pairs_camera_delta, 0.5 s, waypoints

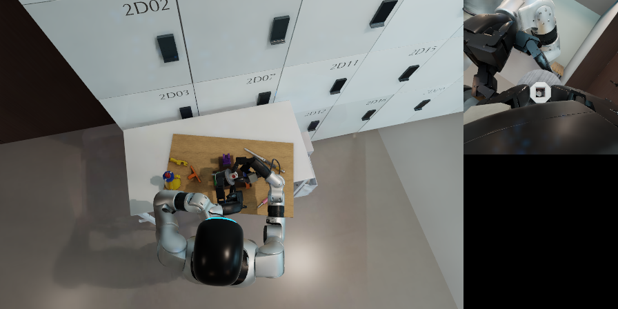R 8 73 1007, -89 42 -18, -38 -90 -20, 21, tips -27 71 135, -26 98 126, -55 42 57. L -21 105 1013, -10 -84 53, 49 42 76, 67, tips 33 43 129, 36 122 128, 56 43 50. Camera 1181, 1 -36 -93

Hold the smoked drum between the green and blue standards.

R: position x=+0 y=+0 z=+0 rotation rx=+0.0 ry=+0.0 rz=-0.1 grip=-21 thumb thumb_x=+0 thumb_y=+0 thumb_z=+0 index index_x=+0 index_y=+0 index_z=+0 | L: position x=-3 y=-17 z=+8 rotation rx=+0.4 ry=+0.6 rz=+0.0 grip=+6 thumb thumb_x=+0 thumb_y=+1 thumb_z=+0 index index_x=+0 index_y=-1 index_z=+0
